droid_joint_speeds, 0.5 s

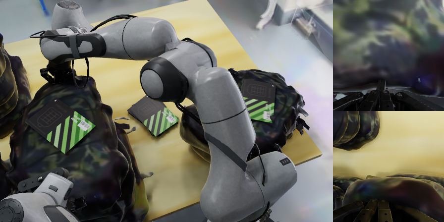R joints -17 47 25 -75 3 126 23, 777 -174 305, 13 34 -93, -41 -84 -36, 0. L joints -30 -24 3 -169 -34 162 31, 352 64 318, 21 -34 -92, -48 -85 20, 0. Camera -77 119 1252, 41 -43 -81, -72 -69 0

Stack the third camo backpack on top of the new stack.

[-0.04, -0.04, 0.05, -0.07, 0.02, -0.05, -0.01, 1.00, 0.00, 0.10, 0.00, 0.11, 0.00, -0.01, -0.01, 1.00]
